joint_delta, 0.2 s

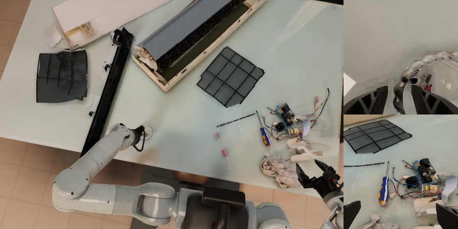R joints -145 -61 168 -131 36 44 64, 249 -395 227, 74 32 -59, 40 -92 0, 80. L joints 79 19 -40 -120 -165 13 32, 262 369 28, 21 -16 -97, 76 -59 26, 25. Camera 87 158 1306, 25 5 -97, 18 -98 0

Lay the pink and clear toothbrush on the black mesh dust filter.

R507523491492506526491500 L491528501491482515497501
